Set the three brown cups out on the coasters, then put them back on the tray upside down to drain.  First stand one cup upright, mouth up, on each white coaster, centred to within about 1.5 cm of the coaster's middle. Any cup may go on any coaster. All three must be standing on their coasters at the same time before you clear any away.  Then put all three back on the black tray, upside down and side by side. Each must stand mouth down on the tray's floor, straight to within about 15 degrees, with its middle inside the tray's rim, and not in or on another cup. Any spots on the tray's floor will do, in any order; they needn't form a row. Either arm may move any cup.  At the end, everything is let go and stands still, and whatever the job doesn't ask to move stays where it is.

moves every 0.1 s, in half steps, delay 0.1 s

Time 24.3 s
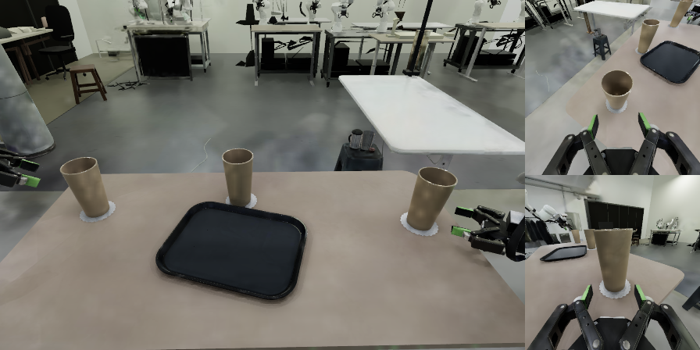C534 R622629394418510556557500582087e614528321 L360605404566561543557497418087e379512289

L511554506524500468500
L512556510524500468500
L513552512523500473500
L508528509515500483500
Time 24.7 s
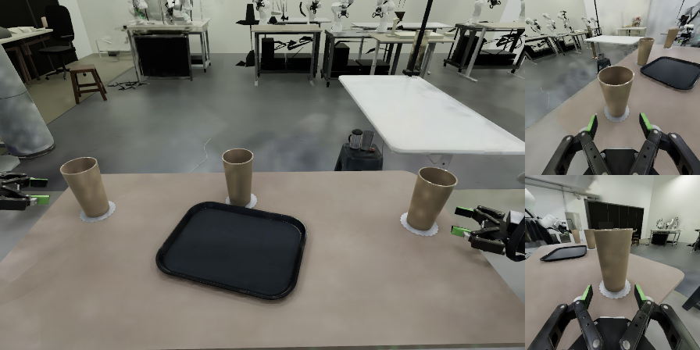C534 R622629394418510556557500582087e614528321 L362618406577537552557498418087e377516302

L507520507511500485500
L507516507513500485500
L507530503513500483500
L507524505511500485500
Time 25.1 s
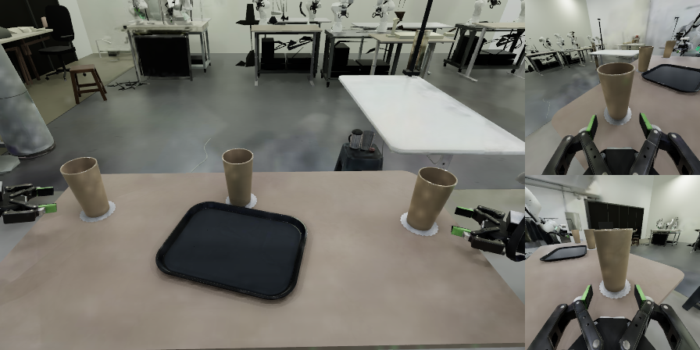C534 R622629394418510556557500582087e614528321 L364624406579524556558498418087e374522312

L506510507510500490500
L503508504507502493500
L505510503507502493500
L503506505507502493500
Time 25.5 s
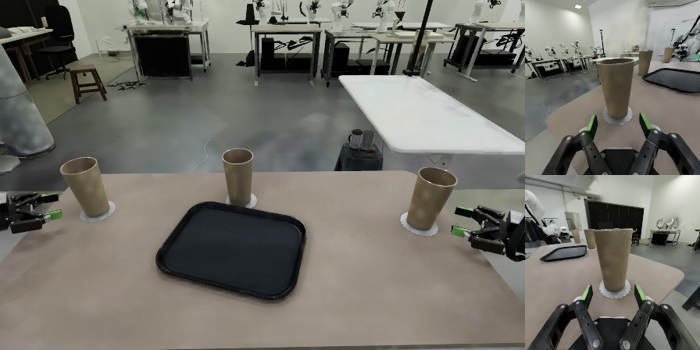C534 R622629394418510556557500582087e614528321 L364627407581516557558499418087e372526318

L505508503507500493500
L505508503507500493500
L505502503505500495500
L502498502
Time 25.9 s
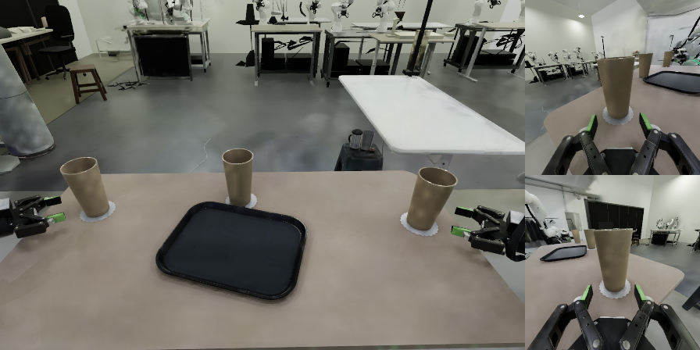C534 R622629394418510556557500582087e614528321 L365630407581511558559499419087e371529321

L500492502
L502494500
L502494500
L502494500
L502496500
hold
